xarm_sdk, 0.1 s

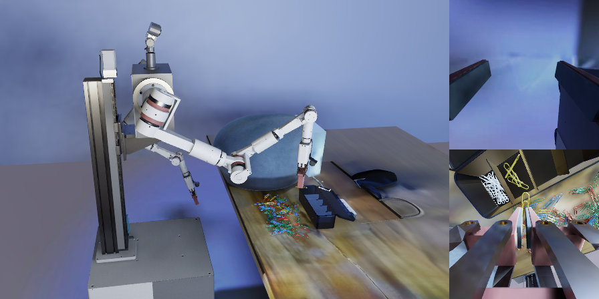R 634 -363 108, -5 4 -100, -51 -86 -1, 4. L 284 431 -336, 30 0 -95, 1 -100 0, 78. Base. Camera 26 -1959 873, 17 92 -34, 98 -18 0
right.set_servo_cartesian([633.7, -363.5, 107.7, -179.4, 3.3, -30.9])
right.set_gripper_position(44)
left.set_servo_cartesian([283.9, 431.5, -336.0, -180.0, -17.7, 0.3])
left.set_gripper_position(850)
base.move(0.0, 0.0, 0.0)

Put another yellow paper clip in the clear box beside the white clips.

right.set_servo_cartesian([636.3, -364.2, 105.1, -179.5, 3.3, -30.7])
right.set_gripper_position(22)
left.set_servo_cartesian([284.2, 431.4, -335.9, -180.0, -17.7, 0.4])
base.move(-0.2, 0.0, 0.0)
